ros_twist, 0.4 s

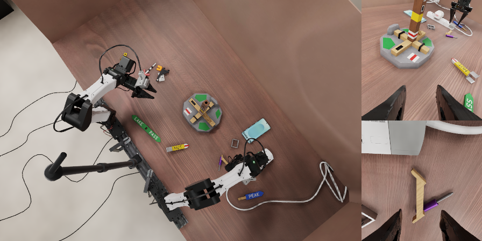R 370 -297 66, -12 11 -99, -99 -12 10, 38. L 255 198 155, 48 -80 -36, -77 -58 25, 33. Camera 181 -132 1406, 8 12 -99, 81 -58 0

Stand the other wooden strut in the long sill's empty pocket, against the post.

right_twist: {linear: {x: -0.003, y: 0.000, z: -0.034}, angular: {x: 0.02, y: -0.01, z: 0.01}}
right_gripper: {position: 0.038}
left_twist: {linear: {x: 0.000, y: 0.000, z: 0.000}, angular: {x: 0.00, y: 0.00, z: 0.00}}
left_gripper: {position: 0.033}
